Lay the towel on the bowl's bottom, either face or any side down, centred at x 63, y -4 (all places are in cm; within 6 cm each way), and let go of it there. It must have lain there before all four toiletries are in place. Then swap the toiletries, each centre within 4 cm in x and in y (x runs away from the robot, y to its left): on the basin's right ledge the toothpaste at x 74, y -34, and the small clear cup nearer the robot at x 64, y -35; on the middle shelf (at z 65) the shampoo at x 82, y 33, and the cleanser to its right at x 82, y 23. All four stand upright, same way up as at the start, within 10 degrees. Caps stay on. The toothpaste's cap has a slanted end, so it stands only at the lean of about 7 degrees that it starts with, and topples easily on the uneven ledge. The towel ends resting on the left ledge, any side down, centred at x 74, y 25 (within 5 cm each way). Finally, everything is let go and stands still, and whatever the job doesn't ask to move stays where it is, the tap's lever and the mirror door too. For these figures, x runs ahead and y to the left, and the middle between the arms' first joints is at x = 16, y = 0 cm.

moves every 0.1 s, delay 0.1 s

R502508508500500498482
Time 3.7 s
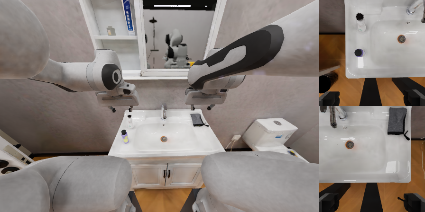C533 R558579360500600502600500503078e560495243 L449580358501600502600499503077e451495241

R504516516501500496482
R507527525500501494495
R510538531499501491510
R510540530498502491500
R510542533498502491500
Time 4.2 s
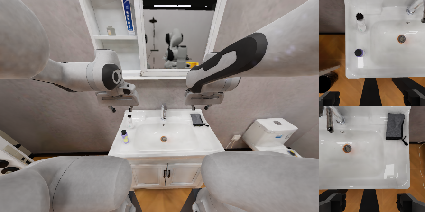C533 R559583366504600505600496503060e559493250 L449580358501600502600499503077e451495241

R510541535498502491500
R510535534498502491500
R510536535498502491500
R510537537499502491500
R509535535499502491500
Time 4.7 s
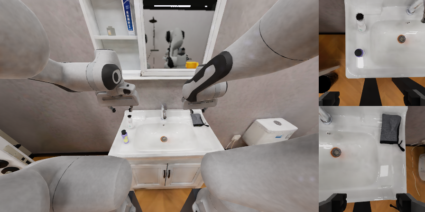C533 R562596376513599505599486502060e558489269 L449580358501600502600499503077e451495241

R508537536499503491500
R508539537499503491500
R508537535500502493500
R508539536500502493500
R509540537500502493500
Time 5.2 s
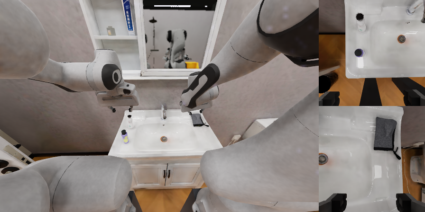C533 R565607387524597506597476501060e558489288 L449580358501600502600499503077e451495241

R508537535500502493500
R507539537500502493500
R507540538500502492500
R507538535501502493500
R509540536501502493500
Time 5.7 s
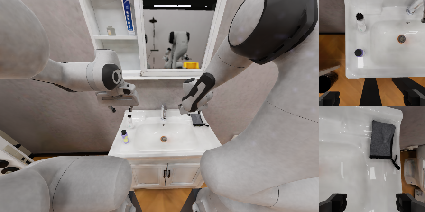C533 R568618398533594506595467500060e561493306 L449580358501600502600499503077e451495241

R510541537501502492500
R509538535501502493500
R507537534501502493500
R506534531501501493500
R505529527501501493500
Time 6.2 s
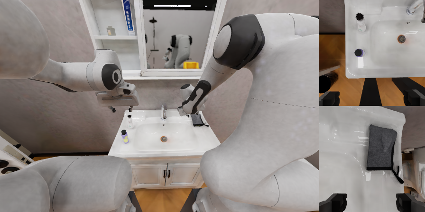C533 R571629408539592507592461498060e563501321 L449580358501600502600499503077e451495241

R505525523500501493500
R505521519500502494500
R504515514500501495500
R504513511501501495500
R504512510501501495500
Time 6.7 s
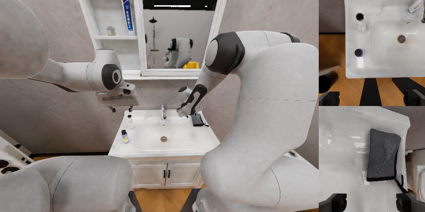C533 R572636415543590507591458498060e562507330 L449580358501600502600499503077e451495241

R504512509501501495500
R503513510501501495500
R503514510501501495500
R503513509500501495500
R503511507500501496500
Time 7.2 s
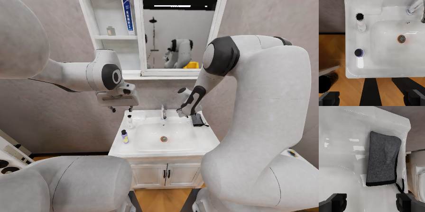C533 R572638417545589508590456497060e562509332 L449580358501600502600499503077e451495241

R503509506500501496500
R503507504501501496500
R502506503501501497500
R502506503501501497500
R502506503500501497500
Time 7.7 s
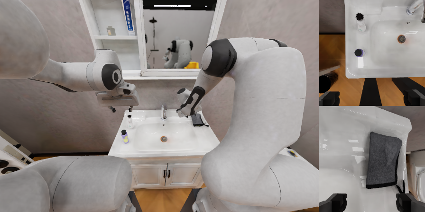C533 R572639418545589507589455497060e562510333 L449580358501600502600499503077e451495241

R502506503500501497500
R502506502500501497500
R501506502500501497500
R501507502500501497500
R501507502500501497500
R501507502
R501506502500501497500
R502506502500501497500
R501506503
R502505502
R502504502
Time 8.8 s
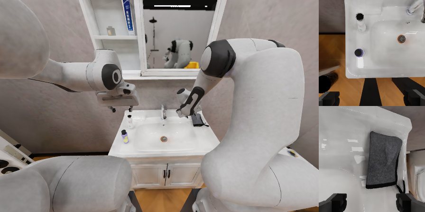C533 R572640418546588507589454497060e561511334 L449580358501600502600499503077e451495241

R502504502
R502503502
R501503502
R501504502
R501504501
R501504501
R502504501
R502503501
R508511507503501496500
R513518514504502494500
R520527521506503493500
R523534526507503492500
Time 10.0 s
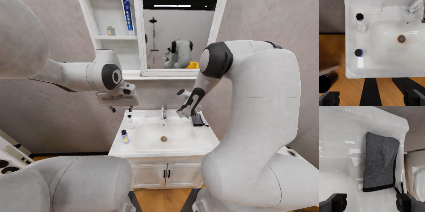C533 R575641420550586508587451495060e561513336 L449580358501600502600499503077e451495241

R524536526507503493500
R522535524506502495500
R514526518504501497500
R512522514503500498500
R510518510
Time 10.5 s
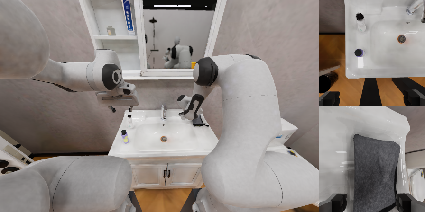C533 R583652426557582511582444488060e560522344 L449580358501600502600499503077e451495241

R510516508
R509515506
R508514505
R506513505
R505511505
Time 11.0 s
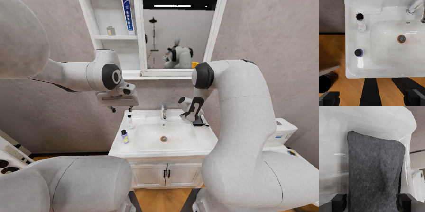C533 R587657428558581512582443488060e560527347 L449580358501600502600499503077e451495241

R505510505
R506510504
R506510504
R505509503
R503507503
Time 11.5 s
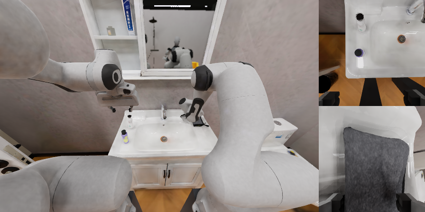C533 R588659428558581512581443488060e561529348 L449580358501600502600499503077e451495241

R502505503
R501504502
R501503502
R501503501
R501503501
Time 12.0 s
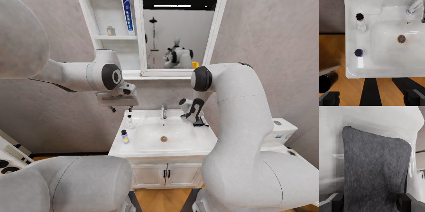C533 R589660429558581512581443488060e561530348 L449580358501600502600499503077e451495241

R501503501
R501503501
R501503501501500501460
R501503501501500501460
R502502500500500501460
R504503498500500501461
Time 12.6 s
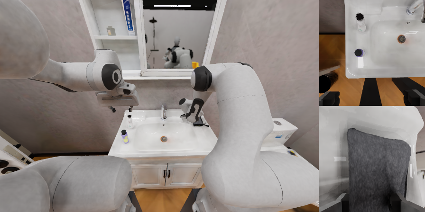C533 R588660429558581513582444487039e560530348 L449580358501600502600499503077e451495241

R504503498500500501462
R505503498500500501463
R505503498499500501463
R504495498
R503487498
R501479496
R500472493499499500465
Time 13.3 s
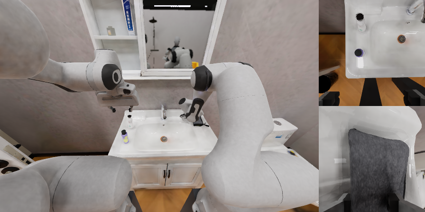C533 R587658430557581514582444487035e560529348 L449580358501600502600499503077e451495241

R497466480498500500467
R494463465497500500471
R490462450496500500475
R487461439496499500479
R486466441496499499483
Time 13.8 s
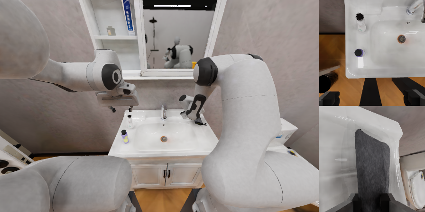C533 R586649426557581515582445486017e560521342 L449580358501600502600499503077e451495241

R486469447498500499485
R490476462499500499486
R494482474499501499486
R497487483
R499491488
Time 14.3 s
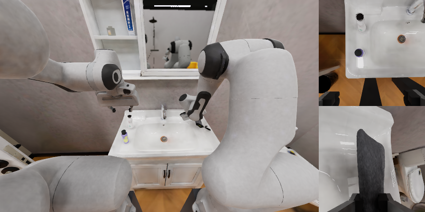C533 R582642414556582514583446487015e559511334 L449580358501600502600499503077e451495241

R499492489
R498492489
R498492489
R498492489
R498492489
R498492490
R498493492
R499495495
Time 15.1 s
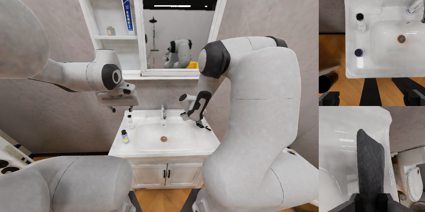C533 R582641412557581514582445488015e559510333 L449580358501600502600499503077e451495241

R499498498
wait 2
R501502501
R501502501
R500502501
R500502501
R499502501
R499502501
R499502501
R499502501
R500502501
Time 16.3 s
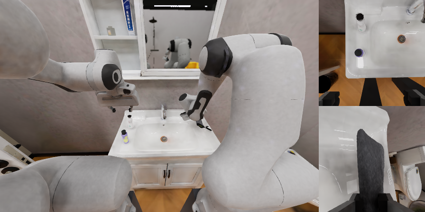C533 R582640411557581513582444487015e559508331 L449580358501600502600499503077e451495241

R500502501
R491503493500499500490 L498488501504501499479
R481503485501498500490 L497476502508503498479
R471504475502497500490 L495462504513504497492
R465503468503497500490 L494453504516506496510
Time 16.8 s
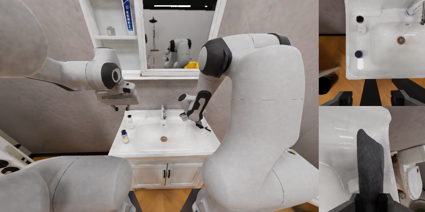C533 R580641409557581513582445487015e558508331 L449577359501600504600499502052e451496240

R466499467504496500490 L495453502517506496500
R466497468505495500490 L496453503517507495500
R465497470505495500490 L498454504517507494500
R466498473505495500490 L500457506516507494500
R463502477504495500490 L500457510516508494500
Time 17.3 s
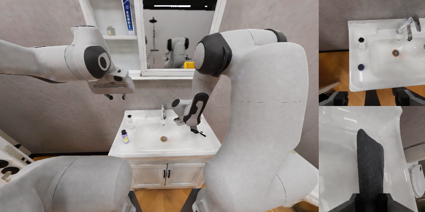C533 R566644398556581517583446486014e552506328 L446560362505597523600496496056e449501230

R461505480504496499490 L501456513516509493500
R464506485504496498490 L501460513515508493500
R462509490504496498490 L501459515515509493500
R461514494504496498490 L501458518515509493500
R464516497503497498490 L501461517514509493500
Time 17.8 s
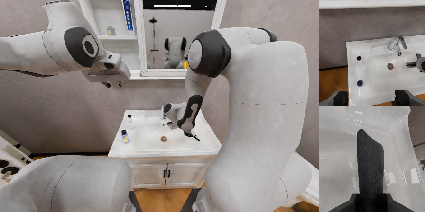C533 R551646391556580520583446486014e547506327 L445545368513590541599492487056e445503227

R463522501502498498490 L501460519514510493500
R461525505502498497490 L501460522514510493500
R462526508502499498490 L501463522513510493500
R459528509 L501463526513510493500
R457529508501500498490 L501463530513510493500
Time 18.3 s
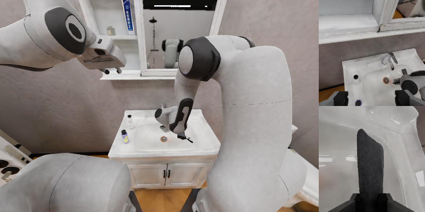C533 R538652389558578523582444486014e540510329 L444530374524580555596489475056e439504228

R461527508 L500467531512510494500
R461529509 L500467535511510494500
R462532511501501499490 L500466539512510494500
R466531512 L500468538511509495500
R471531513 L500467540511510495500
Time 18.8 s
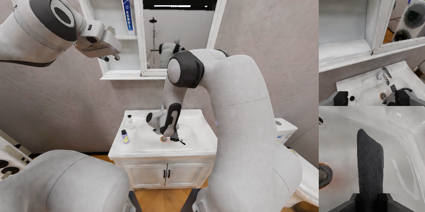C533 R524660390559577524581443486014e532518334 L444516382536568564592487462056e430503232

R476531514501501499490 L500466540512510495500
R481528513 L499468538511509495500
R484528514 L499466539512509495500
R485529515 L499465540512510495500
R486527514 L500467538512509495500
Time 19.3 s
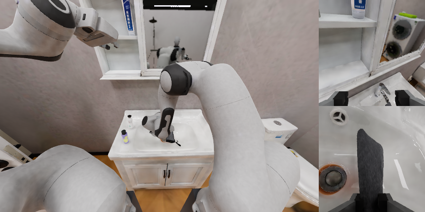C533 R517669393560576525580442485014e527527339 L443504393548554569586487450056e422501242

R488528515 L500465539512509495500
R489529515 L500464540513509495500
R490527515 L500466538512508496500
R492523514 L500464539512508496500
R493519513 L500462540513508495500
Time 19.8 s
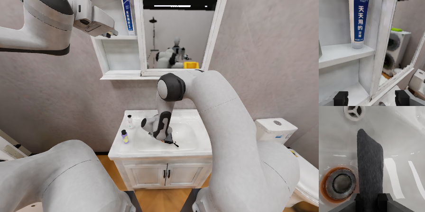C533 R515677397560576524580442485014e524535342 L443491403560539570578490439056e414500253

R494515511 L500463538513508496500
R495512510 L500465537512507496500
R496510509 L500468534511506497500
R497509509 L501471530509506497500
R497509508 L501475526508505498500
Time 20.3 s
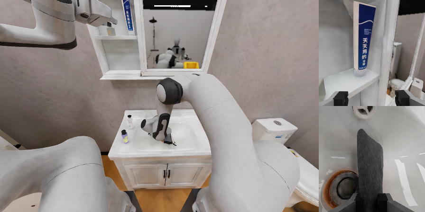C533 R514681399560576525580442484014e523539344 L442479414569524568571494430056e409500265

R498509507 L501480522506504499500
R498508506 L501484518505504500500
R498507505 L502487516504503500500
R498507504 L502489514503503500500
R499507504 L502490513503502500500
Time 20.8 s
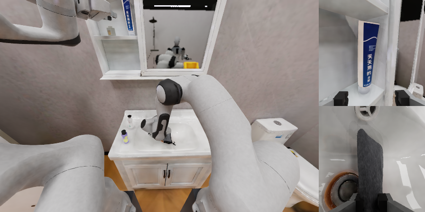C533 R513681400561576525580442484014e523540344 L441472419573516567568497427056e406501273

R499506504 L502490513503502501500
R499506503 L502490513503502501500
R499506503 L502492511502502501500
R499506503 L503495509
R499506503 L503497507
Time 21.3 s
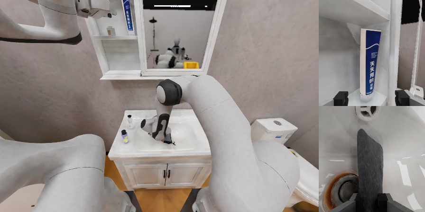C533 R513682400561576525579442483014e523541344 L441469421574513566567499425056e406501276

R499506503 L503499506
R499506503 L502499506
R499505502 L502500506
R499505502 L502500506
R499505502 L502500506
R499505502 L503500506
R499505502 L503499506
R499505502 L502499506
R499505502 L502499505
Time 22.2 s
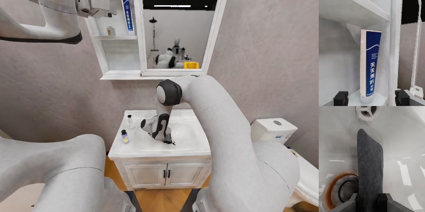C533 R513682401561575525579442483014e523541344 L441469422574513565566499425056e406501277

R499505502 L502499504
R499505502 L502500504
R499505502 L501500504
R499505502 L501500504
R499505502 L501500504
R499505502 L502500504
R499505502 L502500504
R499505502 L502500503
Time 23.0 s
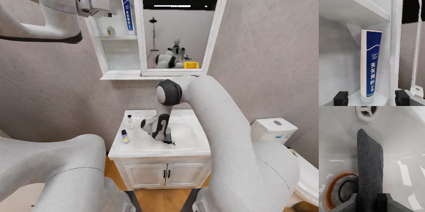C533 R513682401561575525579442483014e523541344 L442469422574513565566499425056e407501277

R499505502 L501500503
R499505502 L501499502
R499505502 L501500502
R499505502 L501500502
R499505502 L501500502
R499505502 L501500502
R498507502498498502519 L501500502
R496510503498498504519 L501500502
R494512503497497505519 L507502509500498501500
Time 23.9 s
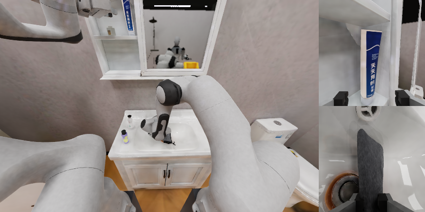C533 R513682401561576525580442483023e523541344 L442469423575514565566500425056e407500278

R494512504497497506500 L514503515500497500500
R495510505497497507500 L522505522500495500500
R495508505497497507500 L526505528500493500500
R497505505497497506500 L520504523500494500500
R496503505497497506522 L518504521500495500500
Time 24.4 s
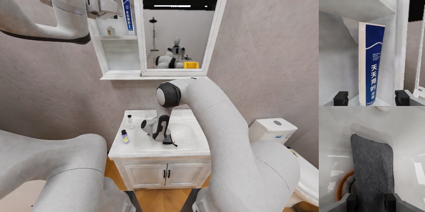C533 R511687401556579524583446485031e523544346 L448470428573514567568500427056e411499281

R495503504497497506522 L514503519501496500500
R495502503497497505511 L509502516501496500500
R493500502497497505500 L509502515501497499500
R491498502497497505500 L507502513
R490497502497497505500 L506502512
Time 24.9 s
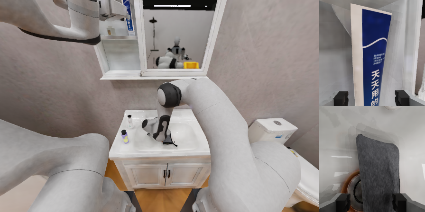C533 R509688401552582523585449487051e524545346 L454471434571515569570500428056e415497286

R491496502498498505500 L505502511
R493496501498498504500 L503502508
R493495501498498504500 L503503508
R492495500497498504500 L503503508
R491494501497498505500 L504504509
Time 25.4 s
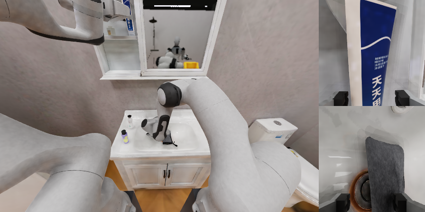C533 R507688401550583524587451489051e524545346 L457471437571514569570500428056e416497289

R492493501497498505500 L503504509
R495493501497499504500 L502504507
R497494501498499503500 L500503505
R498494500498499503500 L498503503
R498494500498499503500 L497503503
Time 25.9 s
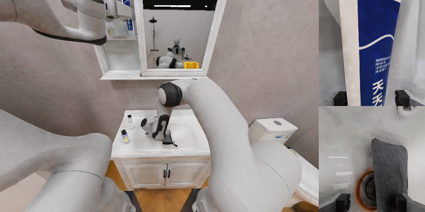C533 R505688402548585523588453489051e524545347 L459471438571514569570501428056e417497291

R498494500498499503500 L497504503
R499494500498499502500 L498504503
R499494500498499502500 L498504503
R499494500498499502500 L498504502
R499494500498499502500 L498504502
R499494500498499502500 L499504502
R499494500498499502500 L499505502
R500494500 L500505502
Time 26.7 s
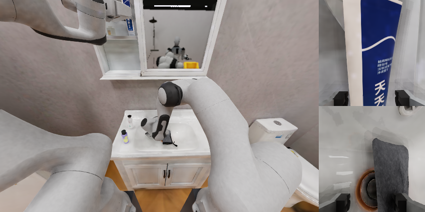C533 R504688402547585522588454490051e525545347 L458471439571514570570501429056e417497291

R500495500 L500505502
R500496499 L500504502
R500496498 L499504502
R500497498 L499504502
R500497498 L499504501
R500497498 L499504501
R500497498 L500504501
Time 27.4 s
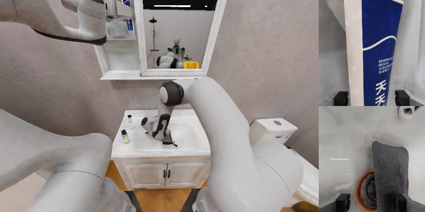C533 R504687402546586522589455491051e526544347 L458471439570514570570501429056e417497291

R500497498 L500504501
R500497498 L500504501
R500497498 L500504501
R501497497 L500504501
R501498497 L500504501
R501499497 L500504500
R501499498 L500504500
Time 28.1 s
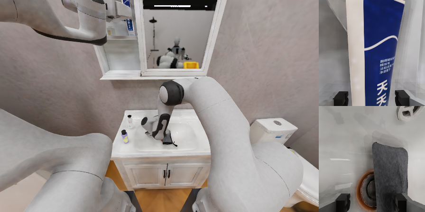C533 R504686402546586522589455491051e526544347 L458471439570513570571501429056e417497291

L501504499
L501504499
L501504499
R498491492 L501503499499500500494
R496482486 L500503499499500500494
R493470480 L500502499499500500489
R492461476 L500502499499500500489
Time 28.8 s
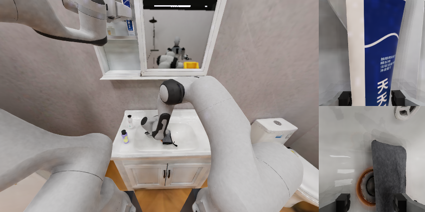C533 R503684400545586521589455492051e527541346 L458472439570514570571501430046e417497291

R496454475501500499509 L500502499499500500489
R500450475502500498509 L500502499499500500489
R503460481502501498505 L500502499499500500494
R507459483502501497500 L500502499499500500494
R510458485502501497500 L500502499499500500494
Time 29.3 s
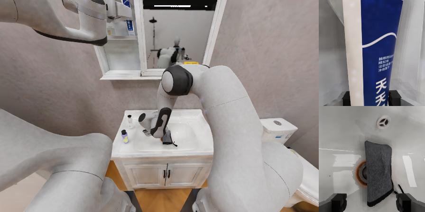C533 R501670393544587522590457492060e528528340 L458472439570514570571501430039e417497291

R510459487501501497500 L500502499499500500504
R511455487 L500502499
R513452487 L500502499
R513454488 L500502499
R516454488 L500502499
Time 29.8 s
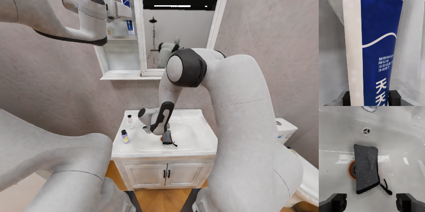C533 R504655389545586522589456492060e532516332 L458472439570514570571500430039e417497291

R518453488 L500502499
R518457489 L500502499
R521456489 L500502499
R523455489501501499500 L500502499
R522458489 L500502499
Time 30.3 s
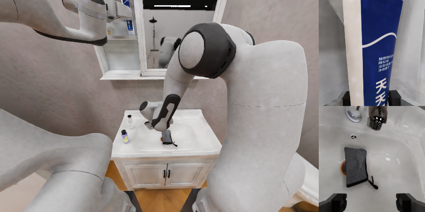C533 R509640385545586522589455492060e538504321 L458472439570514570571500430039e417497291

R525457490 L500502499
R527457490501500500500 L500502499
R526460490 L500502499
R529461491501500501500 L500502499
R531461491 L500502499
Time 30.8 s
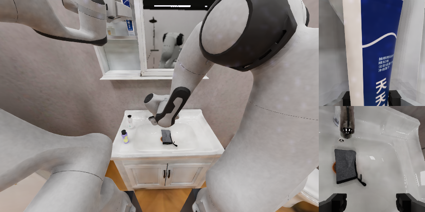C533 R518626382545587522589456491060e545495308 L458472439570514570571500430039e417497291

R530464492500500501500 L500502500
R533465493500500502500 L500498500
R535465493 L500494500
R534468494500500503500 L500492500
R536469495501500503500 L499488499
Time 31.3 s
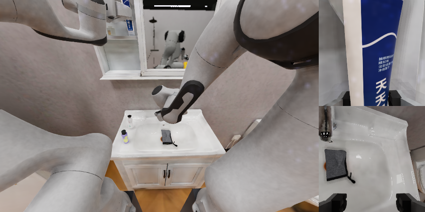C533 R530613380544588520590457492060e552490293 L458472439570514570571499430039e417497291

R538470495501500504500 L497485497
R537473496501500503500 L497483497
R539473496500500504500 L490482491
R540474496500501504500 L485481486
R537476497500500504500 L482481482
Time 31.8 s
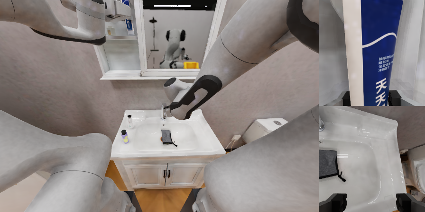C533 R544604378541589519591460492060e557488280 L457471438570515570571498430039e417497290

R538475497500500503500 L479483479
R539475497500500503500 L479485477
R537476497500500503500 L480486477503502499500
R540475497500501503500 L482485477503503498500
R541474496500501503500 L483484477504503497500
